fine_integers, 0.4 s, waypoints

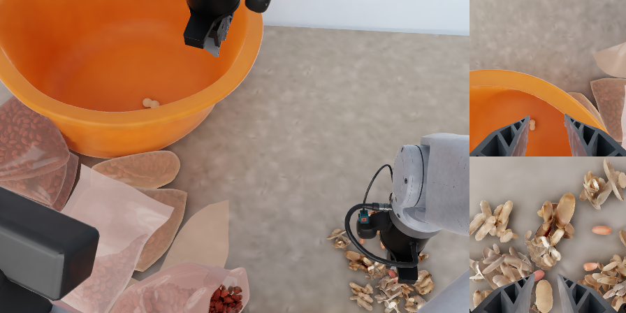R 416 -255 39, 0 0 -100, 94 34 0, 18. L 487 80 323, 14 2 -99, -99 -8 -14, 28. Camera 1 -166 856, 51 23 -83, 41 -91 0
41617,-25511,3905,-18035,-25694,42,1787,48688,8028,32344,-22288,20530,-1393,2835

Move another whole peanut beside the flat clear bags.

42078,-27393,4507,-18081,-25702,29,1918,48683,8040,32335,-22287,20534,-1383,2879
